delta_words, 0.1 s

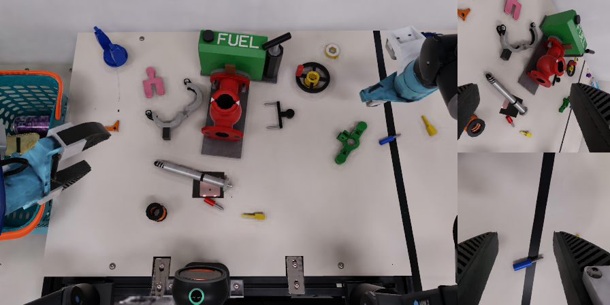R 342 613 303, 17 96 23, 96 -21 16, 53. L -231 503 150, 48 64 60, 58 -74 34, 93. Camera 709, -1 96 28, 100 1 0

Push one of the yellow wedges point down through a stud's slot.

R right 34 down 9 near 3 tipnear 2 ccw 1 tipleft 2 close 1 L right 0 tipaway 0 open 1
